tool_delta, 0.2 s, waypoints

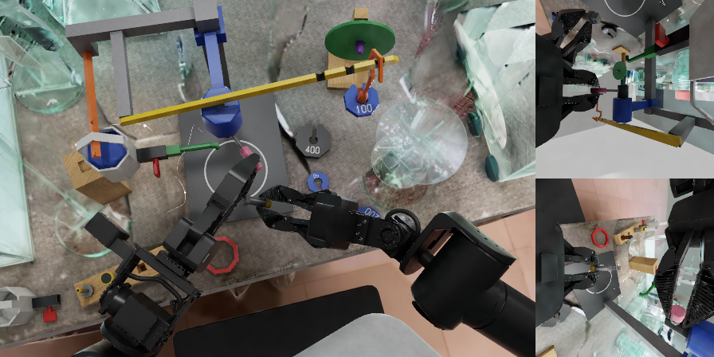R -7 872 160, -77 56 31, 23 -20 95, 14. L -21 700 184, 57 0 82, 0 -100 -1, 13. Camera 977, 0 97 23, 100 0 0

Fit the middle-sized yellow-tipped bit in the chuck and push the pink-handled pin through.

R514513502484520509486 L500500500500500500498
